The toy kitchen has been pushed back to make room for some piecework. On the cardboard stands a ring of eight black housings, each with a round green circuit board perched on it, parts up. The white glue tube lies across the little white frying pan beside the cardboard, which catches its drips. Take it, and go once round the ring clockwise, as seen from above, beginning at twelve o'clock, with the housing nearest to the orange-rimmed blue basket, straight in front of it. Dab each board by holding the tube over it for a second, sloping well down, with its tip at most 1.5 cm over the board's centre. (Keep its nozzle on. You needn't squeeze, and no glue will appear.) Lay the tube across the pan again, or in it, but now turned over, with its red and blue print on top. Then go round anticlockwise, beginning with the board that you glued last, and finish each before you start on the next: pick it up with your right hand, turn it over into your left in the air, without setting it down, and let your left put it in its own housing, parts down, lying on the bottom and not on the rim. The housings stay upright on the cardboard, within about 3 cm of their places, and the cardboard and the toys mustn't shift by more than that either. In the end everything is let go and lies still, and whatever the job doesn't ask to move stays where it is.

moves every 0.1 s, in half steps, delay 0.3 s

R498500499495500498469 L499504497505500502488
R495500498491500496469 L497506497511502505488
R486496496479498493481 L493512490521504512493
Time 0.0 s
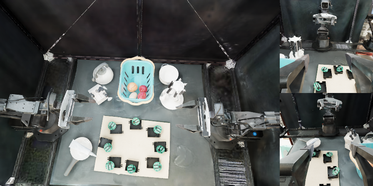C570 R537661284400498502502502600064 L460662289600498496495490401063

R481490494472498490500 L491518485531506514500
R475484491466498487500 L490516483537510516500
R474482490464498488500 L490512478539512515500
R473482488462500487500 L489510480541514516500
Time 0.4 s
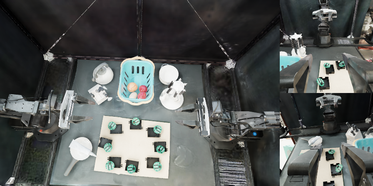C570 R537663285400503503503512599034 L459665289600504495495498400052

R473482486460500487500 L489510480541514516500
R473482486461500485500 L489510480542516514500
R473482486461502485500 L489508480540518513500
R473482486463504485500 L489508480539520515500
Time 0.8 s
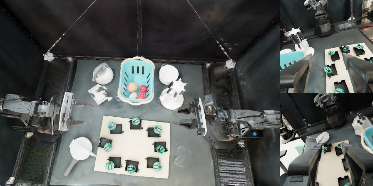C570 R533662284401512502506535593033 L456670286598517492489521403052

R473482486464504486500 L489508480537520515500
R473482488466506487500 L489510480534520513500
R473482488466506487500 L490510478534522513500
R473480486467508485500 L490508478534522513500
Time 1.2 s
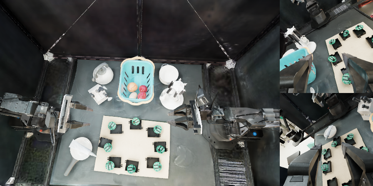C570 R529662283403523500514558581033 L454675284595530489476544414052

R473480486467508485500 L490510478534524513500
R473478486469508486500 L490510478534526513500
R474478489469510486500 L489512480534526513500
R475478487468512488500 L490512478532526512500
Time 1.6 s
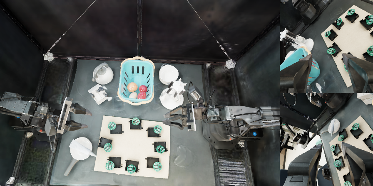C570 R524661282406533499526574562033 L451679282590542486461559429052

R474478484470514489500 L490510478532528512500
R474478484471514487500 L490510478532528512500
R475478487473516488500 L492510479532528512500
R474478489473518488500 L490512478532532512500
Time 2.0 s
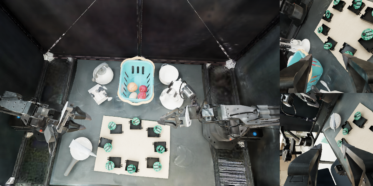C570 R520661281410543499539583541033 L449683280583553483446569451052

R474476489474518489500 L490512478530532511500
R476476489476520489500 L491510481528532510500
R477476488477520492500 L490512478528532510500
R483476488485514495500 L490510478526532510500
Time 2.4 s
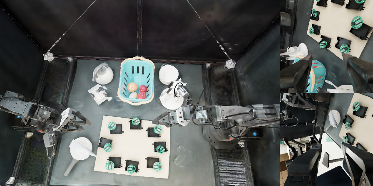C570 R516661279415552500551584517033 L447687277575564482434571477052

R487478490492508499500 L490510478526534510500
R493480492 L491510481526536510500
R496480494 L491512481526536510500
R498480495 L490512478524536511500
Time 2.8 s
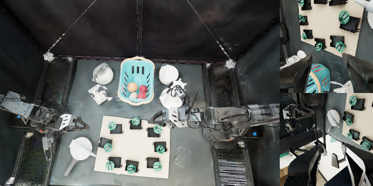C570 R512660279419558503558581497033 L444690275566573481426568504052

R498480495 L490510478524536511500
R498480495 L490510478524536511500
R500486496 L490510478522536510500
R501490498 L490512478522538510500
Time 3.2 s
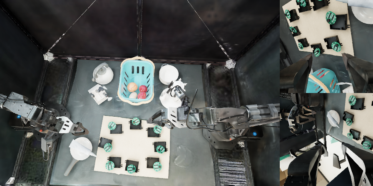C570 R512660278419559503559581495033 L442694273556581481426559531052

R501490498 L489512480522538510500
R501494498 L489510480520540509500
R502496501 L490510478520540509500
L491512481519540511500
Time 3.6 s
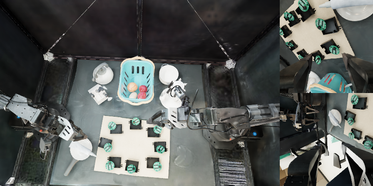C570 R511658278419558503558581496033 L441698271546587483432547556052

L489512480519540511500
L489512480517540512500
L490510478517542512500
L489512480517542512500
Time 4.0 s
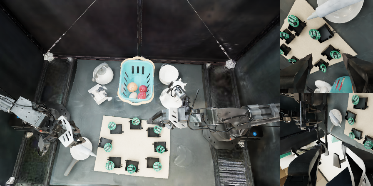C570 R512657278418558503557582497033 L439701268536592485445533577052

L487512479515542511500
L487512479515542511500
L487512479514542513500
L487512479512542512500
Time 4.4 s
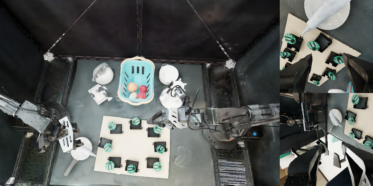C570 R512657278418558503557582497033 L437705266525596489464520591052

L489512480512542512500
L489512480511542514500
L487512479511544514500
L488512482510542513500
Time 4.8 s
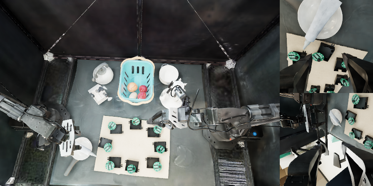C570 R512657278418557503557582497033 L435708263515599493487509599052

L489510480508538512500
L491506485505528509500
L491504485505526509500
L491504485505526509500
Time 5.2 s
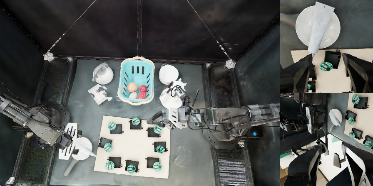C570 R512657278418557503557582497033 L433712261505600498512502599052

L491504485505526509500
L493502486503524508500
L495500487501520507500
L496498489500512504500
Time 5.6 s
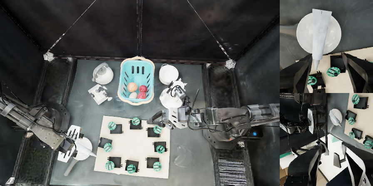C570 R512657278418557503557582497033 L432714259499600501527499596052

L498494490499506502500
L499492493
L499492493
L499494493
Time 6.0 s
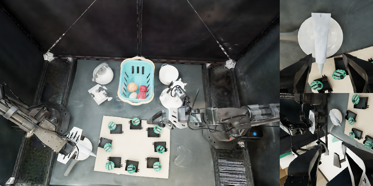C570 R512657278418557503557582497033 L431716258495600503535499594052

L499494493
L498496495
L499496497
hold
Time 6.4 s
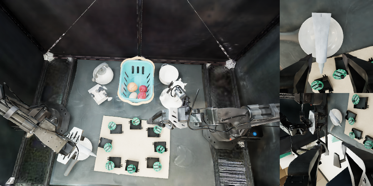C570 R512657278418557503557582497033 L431715258495600503536499593052

hold
hold
L502510495
L506524492501502498500
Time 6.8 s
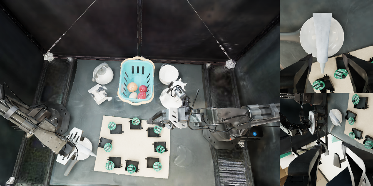C570 R512657278418557503557582497033 L431715258495600503537499593052

L508546488500504500500
L504558491
L501560494502502501500
L497554497
L496546500
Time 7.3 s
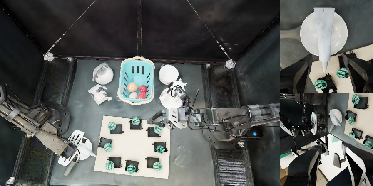C570 R512657278418557503557582497033 L433719255497600502539499592052

L493538506
L493532506503502503500
L490526507
L490524509
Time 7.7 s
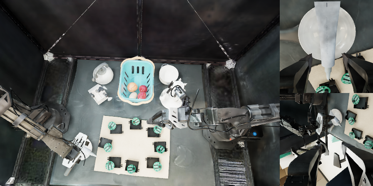C570 R512657278418557503557582497033 L434726253498600502540499592052

L490524509
L490524509
L488522508
L490520509
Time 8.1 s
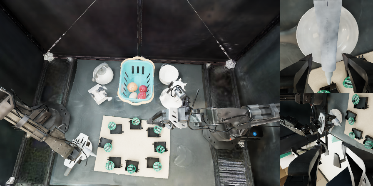C570 R512657278418557503557582497033 L434729253497600502540499592052

L489516510
L489512510
L489510510
L490510509
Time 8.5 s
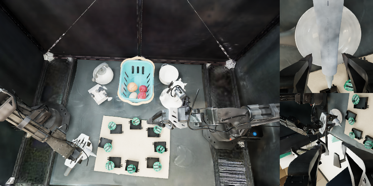C570 R512657278418557503557582497033 L434731253498600502540499591052

L490510509
L490510509
L492506507
L496504505
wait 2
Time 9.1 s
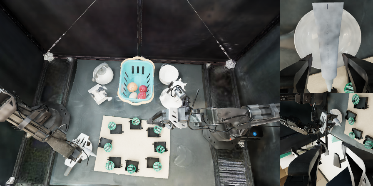C570 R512657278418557503557582497033 L433733253497600503541499591052

hold
L499500502500498500462
L500500500500498500462
L500500500500500500476
L500500500500500500485
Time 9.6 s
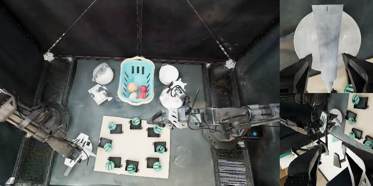C570 R512657278418557503557582497033 L433733254496600503541499591045

L500500500500500500485
L500500500500500500485
L502488501
L502474501
L504452500499496497490
L511434494498492495490
